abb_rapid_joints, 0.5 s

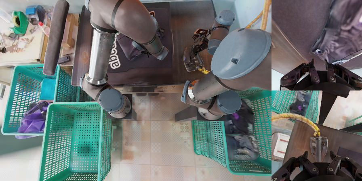R joints 72 -92 142 -139 -90 -34, 359 -254 152, 0 0 -100, -29 96 0, 87. L joints 52 -54 123 -189 -81 -14, 587 36 94, 49 -19 -85, 37 93 0, 44. Camera -134 98 1036, 25 8 -96, 2 -100 -8
T_ROB_R: MoveAbsJ [72.4,-92.5,142.1,-139.1,-89.9,-34.2], vmax, fine, tool0;
T_ROB_R: g_MoveTo 87.1;
T_ROB_L: MoveAbsJ [51.7,-54.0,122.8,-188.9,-81.3,-13.6], vmax, fine, tool0;
T_ROB_L: g_MoveTo 44.1;

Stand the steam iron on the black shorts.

T_ROB_L: MoveAbsJ [66.4,-65.2,127.4,-182.1,-88.7,-0.9], vmax, fine, tool0;
T_ROB_L: g_MoveTo 43.9;
